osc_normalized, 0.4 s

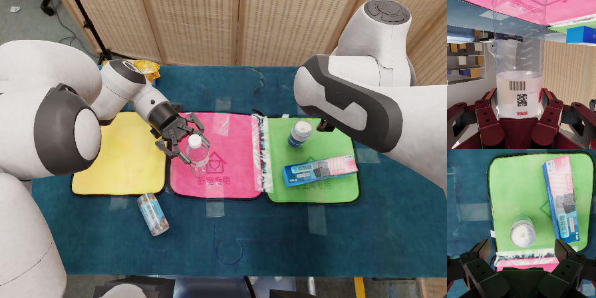R 534 -215 191, 0 0 -100, -100 -2 0, 85. L 419 101 134, -65 -76 -6, 76 -65 -1, 58. Camera 154 0 849, 36 4 -93, 9 -100 0

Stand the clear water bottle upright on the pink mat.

[0.000, 0.000, 0.000, 0.000, 0.000, 0.000, -1.00, -0.007, -0.007, 0.004, 0.014, 0.000, -0.015, -1.00]
